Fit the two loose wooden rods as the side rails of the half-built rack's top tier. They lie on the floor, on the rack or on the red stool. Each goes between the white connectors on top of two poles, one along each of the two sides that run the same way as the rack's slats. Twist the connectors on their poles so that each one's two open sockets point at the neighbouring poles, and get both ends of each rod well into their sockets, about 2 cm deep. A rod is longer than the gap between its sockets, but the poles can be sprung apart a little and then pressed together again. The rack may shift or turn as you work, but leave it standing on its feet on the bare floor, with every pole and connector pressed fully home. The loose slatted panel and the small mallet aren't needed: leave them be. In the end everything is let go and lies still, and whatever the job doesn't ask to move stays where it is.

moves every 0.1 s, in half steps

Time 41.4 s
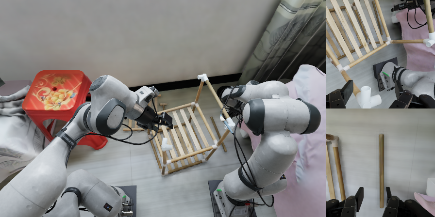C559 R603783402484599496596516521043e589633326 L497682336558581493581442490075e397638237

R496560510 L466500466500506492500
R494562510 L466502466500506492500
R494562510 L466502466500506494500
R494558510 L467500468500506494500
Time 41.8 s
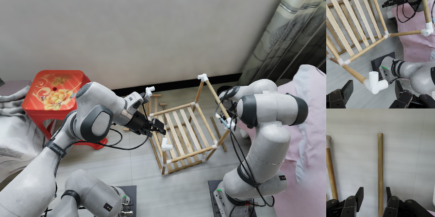C559 R602796403484599496596516521043e588640336 L490681329562578491577437486075e392644231

R494562510 L479500481
R492556510 L494504496
R496556508 L500504502
R498534508
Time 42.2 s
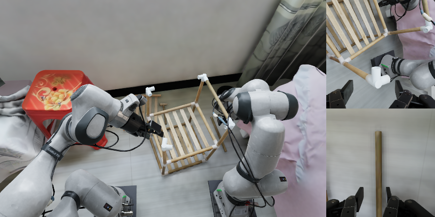C559 R601808403485599496596516521043e588647344 L488681328563577491576437485075e390646229

R498524508
R496522506
R498532504
R498528506
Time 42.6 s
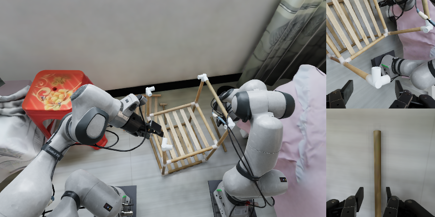C559 R600813404484599496596516521043e589651347 L488681328563577491576437485075e390646229

R498518508
R498514506
R498516504
R498516504
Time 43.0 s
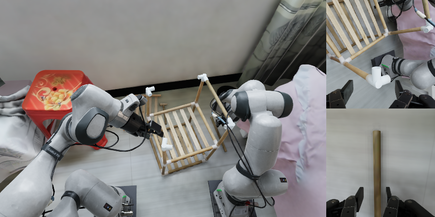C559 R600816404484599496596516521043e589653349 L488681328562578491576437485075e390646229

R498516504
R500510504
R500506504
hold
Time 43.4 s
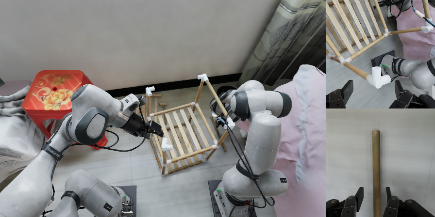C559 R600817405484599496596516521043e589654350 L488682328562578491576437485075e391646229

hold
hold
hold
R496522506500500498494 L512514499500500500468
R492544508500500498494 L524526497500500500468
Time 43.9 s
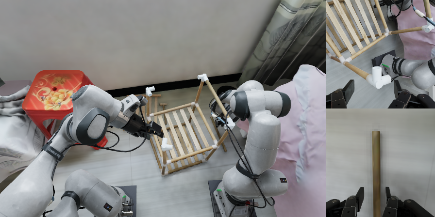C559 R599820405485599496596516522039e589656351 L489683328562578491577437485067e391646229

R494536506 L522520501500500500471
R496528504 L520518501500500498480
R498518504 L520518499500502498489
R494528502 L526526497
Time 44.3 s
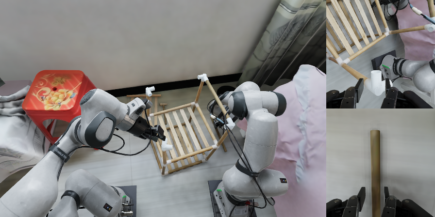C559 R598826406485599496596515521036e590661355 L493688327562578490577437485042e391645230

R498520502 L516512501
R498512504 L512506501
R498508502 L510508498
R498514500 L514514499
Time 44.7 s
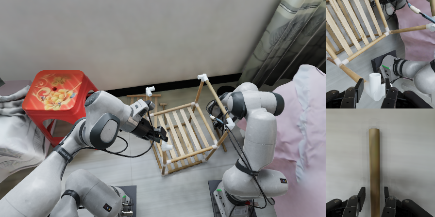C559 R597830406485599496596515521036e590664357 L495690327562578490577437485042e391644230

R498514500 L514512499
R498512502 L514510499
R498512500 L512510499
R500512502 L512510501
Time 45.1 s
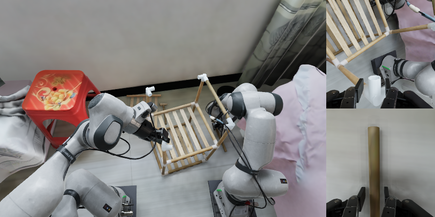C559 R597832406485599496596515521036e590666358 L497693327562578490577437485042e392644231

R500506502500500500464 L508506500500500498460
R500500500500500500464 L500500500500500500460
R500500500500500500468 L500500500500500500462
R498500498500500500479 L500500500500500500471
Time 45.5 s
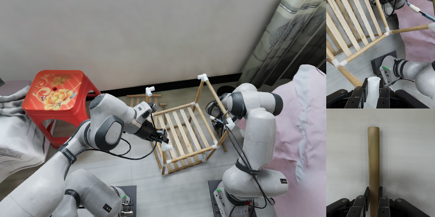C559 R597832406485599496597515521018e591666357 L497693327562578490577437485022e392644231

R500500498500500500483 L500500500500500500479
R500500498500500500483 L500500500500500500479
R502470496500500500483 L498500500500492500479
R506440496 L498500500500484500490
R506418494 L496500500500480500490
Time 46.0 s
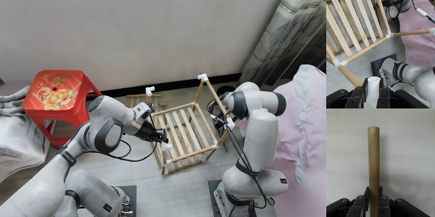C559 R598825406485599497597515521018e590661355 L497693327562578494578438491022e392645229

R504448494 L498500500500486498490
R504458492 L498500500500488500490
R508450494 L498500500500484500490
R508422496 L496500500502480500490
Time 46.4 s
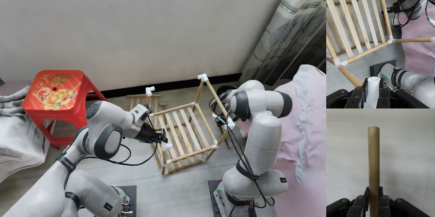C559 R599813405485599497597515521018e589652349 L496693327562578501578438500022e393649224

R502446494 L498500500502486498490
R504456492 L498500500500488498490
R508450492 L498500502500484500490
R508422494 L496500500500480500490e520532463
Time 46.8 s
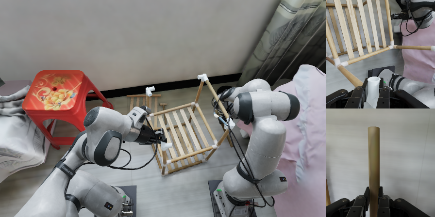C559 R600802405485599497597515521018e588645341 L496693328562578508578438509022e394654219

R504446492 L498500498502486500490e519526469
R504458492 L498500500500488500490
R506452494 L498500500500484500490
R506422496 L496500500500480500490
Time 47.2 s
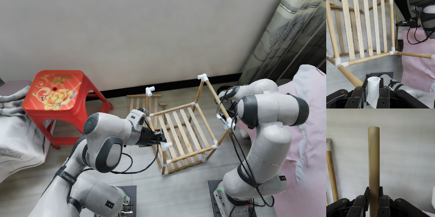C559 R601790405485599497596515521018e588638333 L495693327560579515577438518022e397658214

R504444492 L496500498502488498490
R506458492
R506452494 Le512502495
R506424494 Le514500495
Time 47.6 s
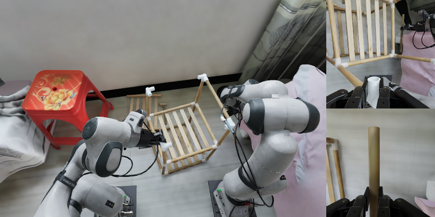C559 R602779404485599497596515521018e589632325 L494693327560578517576438520022e398662211

R502446492
R504458490
R502452494
R504422494498500502490
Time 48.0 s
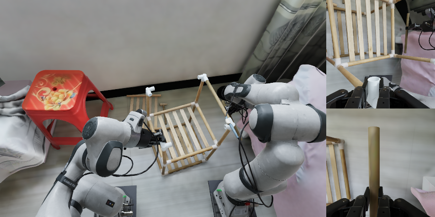C559 R602767403485599497596516521018e590628316 L494693327560578518576438520022e399662211

R504446492
R506458492
R502452494498498500490 Le514502493
R500422494498498504490 Le516502493
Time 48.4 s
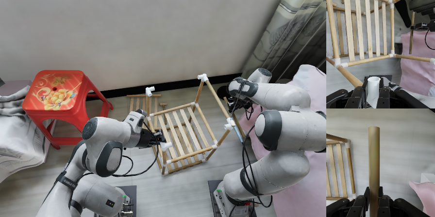C559 R603756403483598496596518522018e592626308 L495693327560578518575437520022e399662210

R504446492
R506458492
R502452492498500500490
R500422492498500504490
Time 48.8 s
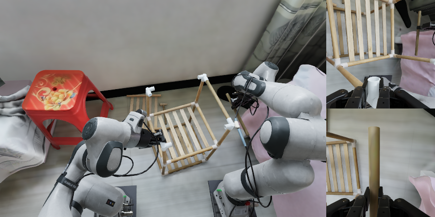C559 R603744402481598495595520522018e593624301 L495693327560578518575437520022e401662210

R502446492
R504458492
R500452494496498500490 Le516500495
R500422492496498504490 Le518502493
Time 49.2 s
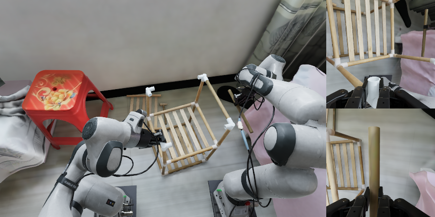C559 R603732401479598494595522523018e594623295 L495693327560578517575437520022e401662209

R502448492
R504460492
R502450492498500502490
R502422492
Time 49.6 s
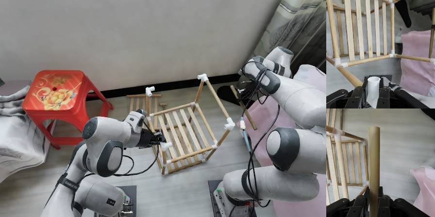C559 R604721400477597493594524523018e594623292 L495693327560578517575437520022e403663209

R504446492
R502460492498500502490
R502452492 Le514502495
R502422492498500504490 Le516502495
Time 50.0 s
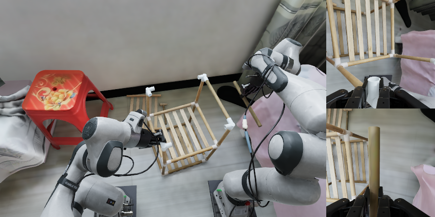C559 R604709399475597493594526523018e595623289 L495693327560578517575437520022e403663208

R502448492
R498458492496500502490
R494450494496498502490
R492422492498498504490
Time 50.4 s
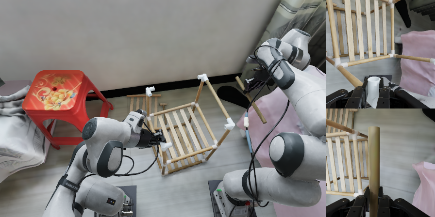C559 R603698397473596491593528524018e595623288 L495693327560578518575437520022e405663208

R496448492
R487462487498502504490
R475456487496500504490 Le518502495
R469432483498498506490 Le518502495
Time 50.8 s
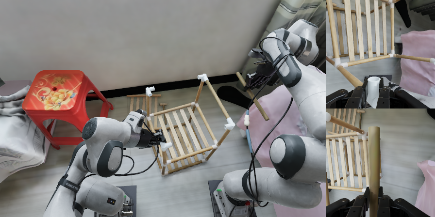C559 R599687395471595490592531524018e595623286 L495693327560578517575437520022e405663208

R482454489
R473474487496500506490
R453476482494500510490
R441462479493498512490
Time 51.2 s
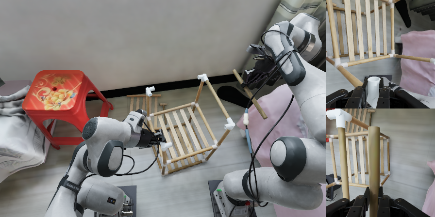C559 R591680392465593487590537525018e595623285 L495693327560578517575437520022e407664207

R443472477495498512490
R439488477495498512490
R435496479496498510490 Le514502495
R435500479496498508490 Le516504495
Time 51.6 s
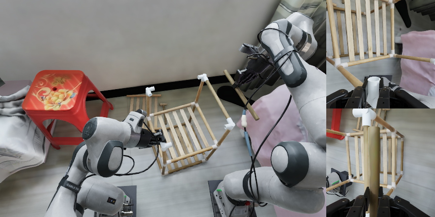C559 R578677388458589484586545526018e594623283 L495693327560578518575437520022e407664207

R435504481496498510490
R437510481496500510490
R437508483496500508490
R435508479496498508490
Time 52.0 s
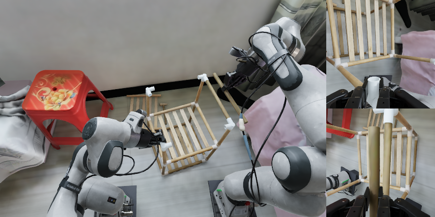C559 R564678385453586480582551525018e594623280 L495693327560578518575437520022e408664206

R435510481498498510490
R437512481498500510490
R435510479496500510490 Le518502495
R435508481496498508490 Le518502495
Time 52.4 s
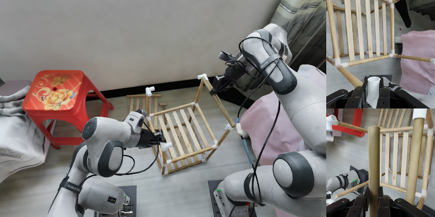C559 R550680381447582477578558526018e594623278 L495693327560578517575437520022e409664206

R435508483498498508490
R435508481498500508490
R437508479496500508490
R437510481496498508490
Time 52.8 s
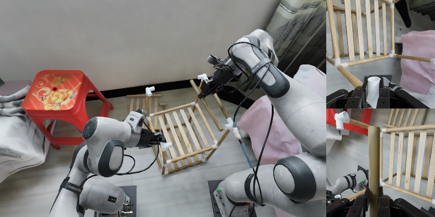C559 R536682377442578474573563525018e594623277 L495693327560578517575437520022e411665206

R435510483496498510490
R435510483496500510490
R437510483496500510490 Le514504497
R437508481498498510490 Le516504495
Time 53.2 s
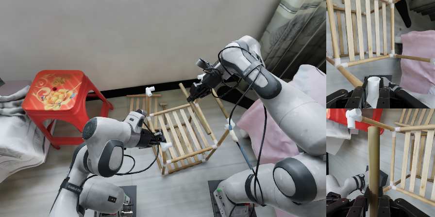C559 R523684373437572471568569525018e593623278 L495693327560578518575437520022e411665205

R435508481498498508490
R435512483496498508490
R435512485496498508490
R437512485496498510490
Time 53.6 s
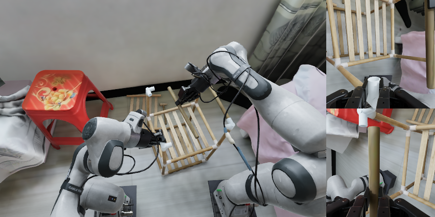C559 R509686370434568468563574524018e592623279 L495693327560578518575437520022e412665205

R437516483498500508490
R439522485
R443524487498500502490 Le516502497
R464512492 Le518502497
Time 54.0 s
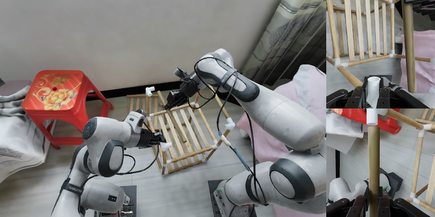C559 R496691367432565467561576523018e590623281 L495693327560578517575437520022e413666205

R476512497
R478510495
R470516493
R476516495
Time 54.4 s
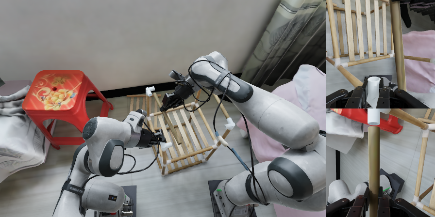C559 R491693366431565467561576523018e589622283 L495693327560578517575437520022e415666204

R484510497
R488506495
R488506495 Le514504497
R486508497 Le516504497
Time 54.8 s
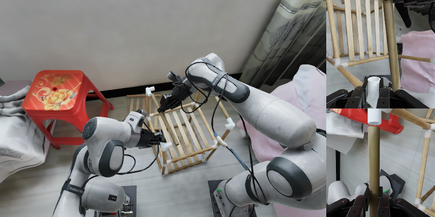C559 R489695365431565467561576523018e588622284 L495693327560578518575437520022e415666204

R486508497
R488508497
R494502498
hold
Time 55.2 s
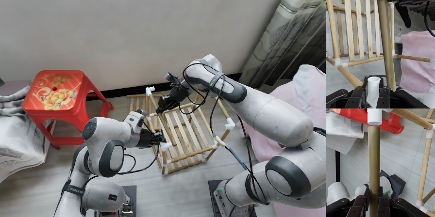C559 R487696365431565467561576523018e588622284 L495693327560578518575437520022e416667204

hold
hold
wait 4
R502502500500500502490
R502506500
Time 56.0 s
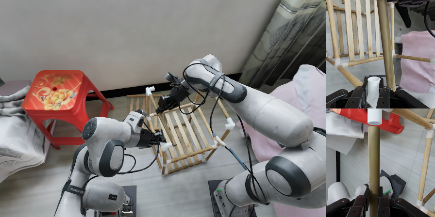C559 R487696365431564467560576523018e588622285 L495693327560578518575437520022e417667204

R502506502
R498502506
R496500510
R493500512
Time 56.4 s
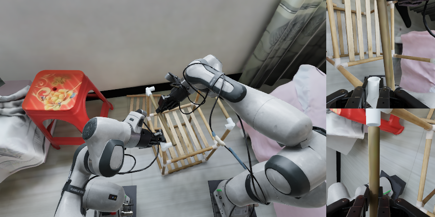C559 R487697366431564467560577523018e587622285 L495693327560578518575437520022e417667204

R493502514
R493500516
R496500510
R498500504
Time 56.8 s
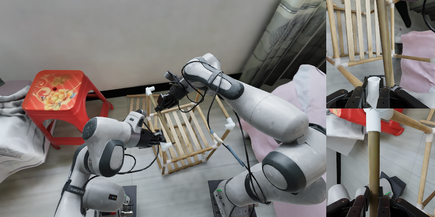C559 R486697368431564467560577523018e586622288 L495693327560578518575437520022e417667204

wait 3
R498498508 L502500498
R493496516496500500490 L502500494502500502490
R489494524494500498490 L502500492
R489492528492498498490 L502500490504498500490
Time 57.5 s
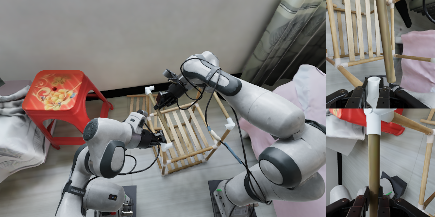C559 R484696371431564465561577521018e585623291 L495693327559578518576438519022e417668203

R489492526492500498490 L500500490504498500490e499526488
R489494528494500498490 L503500488504500500490
R489498526 L502500490504500500490
R491500526498500498490 L502500490
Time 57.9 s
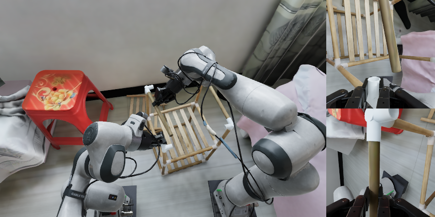C559 R482695375432563462561577518018e582623297 L495693325559578521576438518022e417671202

R491500518498504500490 L502500492
R489500514498508500490 L502500494
R486502505500514500490 L502500496
R486504501502518500490 L502500496
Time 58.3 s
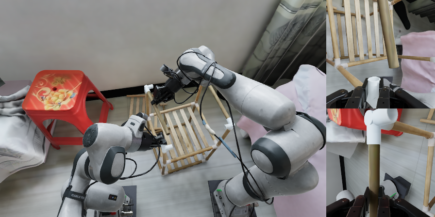C559 R480694376430563465562577513018e582623297 L495693325559578521576438518022e417672201

R488506495506518500490 L502500496
R490508494506514500490 L502500496
R492506498504510500490
R496504498504508500490
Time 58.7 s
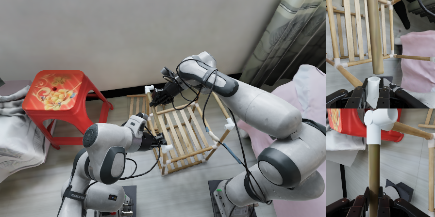C559 R479695374428563473563577510018e584623291 L495693325559578521576438518022e416672201

R498506494504506500490
R500506492504504500490
hold
R500502504
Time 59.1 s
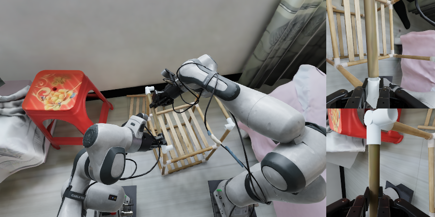C559 R479696372427564475563577511018e585623288 L496693324559578521576437518022e416673201

R500502506
R500502506
R500502504
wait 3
L496500502
L494500506
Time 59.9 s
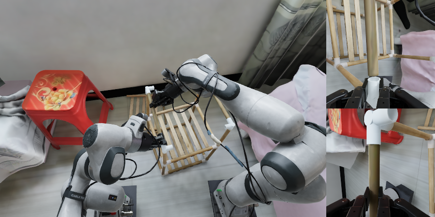C559 R479696373427564476563577511018e585623288 L495693325559578521576437518022e416672201

L494500508498500500490
L495502512496500500490
L495502516494500500490
L495502516494500500490
